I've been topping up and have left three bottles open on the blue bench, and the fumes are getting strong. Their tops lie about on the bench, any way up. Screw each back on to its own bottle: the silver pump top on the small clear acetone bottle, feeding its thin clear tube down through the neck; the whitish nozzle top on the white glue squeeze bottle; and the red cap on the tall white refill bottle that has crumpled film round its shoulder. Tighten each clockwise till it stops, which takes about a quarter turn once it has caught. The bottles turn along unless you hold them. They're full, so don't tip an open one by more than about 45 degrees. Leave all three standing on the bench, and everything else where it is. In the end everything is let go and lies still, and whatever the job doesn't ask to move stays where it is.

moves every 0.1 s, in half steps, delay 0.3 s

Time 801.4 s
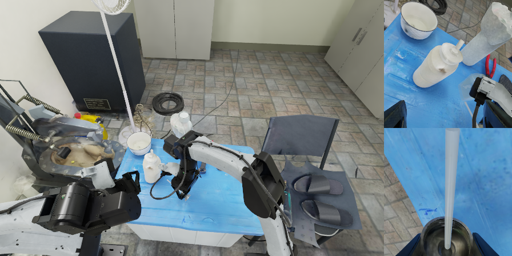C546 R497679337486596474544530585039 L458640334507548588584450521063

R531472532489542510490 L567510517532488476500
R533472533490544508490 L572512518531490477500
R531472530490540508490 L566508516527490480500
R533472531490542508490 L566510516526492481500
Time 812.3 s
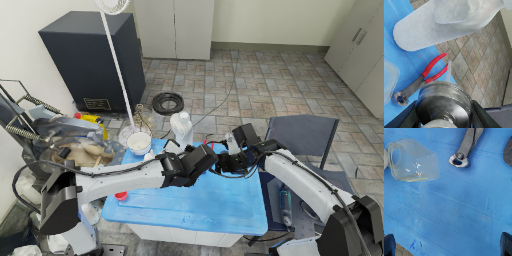C546 R529665356454584528588540527087 L503651368504557582545426549040

R469496547585532491500 L481506466437502497490
R467492543587534495500 L491520466436502499490
R462486540587536499500 L500526464436502499490
R461490534584538502500 L503522462437502497490
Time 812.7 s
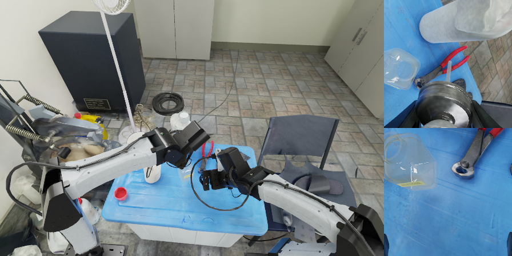C546 R523673353459579547590525535097 L498646367507575566543438566040

R480472542568538506500 L500514467454502497490
R483466537564536511500 L502512468457500496490
R484458532565536514500 L502510468459500497490
R488472523557532511500 L510506478464500496490
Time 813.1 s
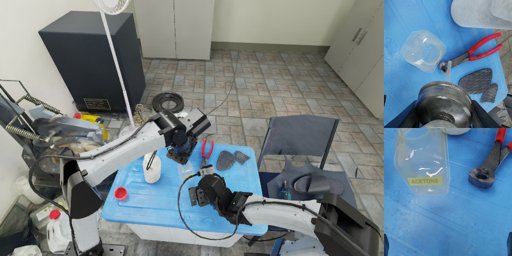C546 R513683349466563570591504541097 L499650364508592538542462582040

R490478515551530509500 L505506482471498498490
R499464521547530512500 L500506481477500499490
R500462519545528512500 L500498486482498498490
R504464517538526511500 L499496490487498498490
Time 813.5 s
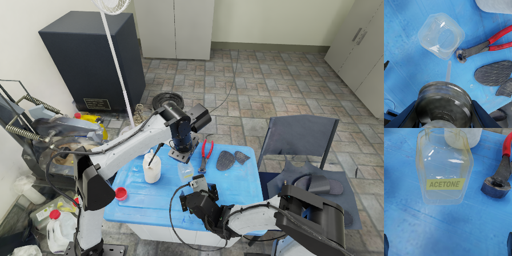C546 R506686348470548582593495537097 L500653361509597521542477588040

R509464515534524510500 L500496493489498498490
R514462519527522510500 L498496496494498498490
R515464517525522509500 L498496499
R514468516525522509500 L499494502
